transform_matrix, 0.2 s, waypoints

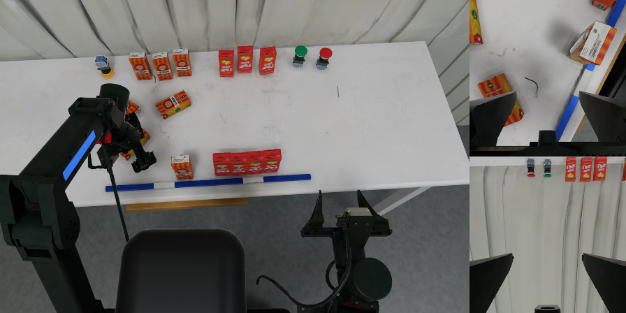R 253 -269 261, 100 -1 -8, 1 100 0, 79. L 435 181 120, 11 -22 -97, -90 -43 -1, 81. Camera 61 -48 927, 39 -1 -92, -2 -100 0
right matrix: -0.081 0.014 0.997 0.253 0.005 1.000 -0.014 -0.269 -0.997 0.004 -0.081 0.261; gripper: 0.079
left matrix: 0.420 -0.901 0.111 0.435 -0.875 -0.435 -0.215 0.181 0.242 -0.007 -0.970 0.120; gripper: 0.081

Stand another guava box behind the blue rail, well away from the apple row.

right gripper: 0.080
left matrix: 0.532 -0.819 0.216 0.451 -0.773 -0.574 -0.271 0.206 0.346 -0.023 -0.938 0.108; gripper: 0.082
